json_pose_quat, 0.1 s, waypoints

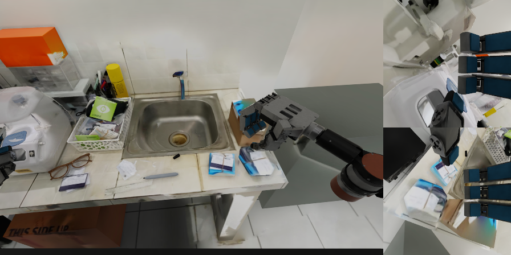R 510 -189 159, 1 19 -98, -99 -10 -3, 22, tips -99 -67 135, -92 -101 129, -68 -119 127, -41 -132 121. L 510 615 148, 77 46 -44, 46 8 89, 2, tips -99 77 127, -79 83 109, -54 98 106, -28 111 97. Base. Head 0 46. Camera 129 0 605, 70 0 -72, 0 -100 0
{"right": {"position": [0.510, -0.189, 0.159], "rotation": [0.072, -0.740, 0.666, 0.060], "gripper": 0.022, "thumb": [-0.099, -0.067, 0.135], "index": [-0.092, -0.101, 0.129], "middle": [-0.068, -0.119, 0.127], "ring": [-0.041, -0.132, 0.121]}, "left": {"position": [0.510, 0.615, 0.148], "rotation": [0.222, 0.477, 0.701, 0.480], "gripper": 0.002, "thumb": [-0.099, 0.077, 0.127], "index": [-0.079, 0.083, 0.109], "middle": [-0.054, 0.098, 0.106], "ring": [-0.028, 0.111, 0.097]}, "base": [0.000, 0.000, 0.000], "head": [0.000, 0.798]}

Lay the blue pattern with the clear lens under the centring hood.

{"right": {"position": [0.510, -0.189, 0.158], "rotation": [0.075, -0.738, 0.668, 0.062], "gripper": 0.024, "thumb": [-0.099, -0.068, 0.134], "index": [-0.092, -0.100, 0.128], "middle": [-0.067, -0.117, 0.126], "ring": [-0.040, -0.131, 0.120]}, "left": {"position": [0.511, 0.615, 0.148], "rotation": [0.222, 0.478, 0.704, 0.475], "gripper": 0.003, "middle": [-0.054, 0.097, 0.105], "ring": [-0.028, 0.111, 0.096]}, "head": [0.000, 0.794]}
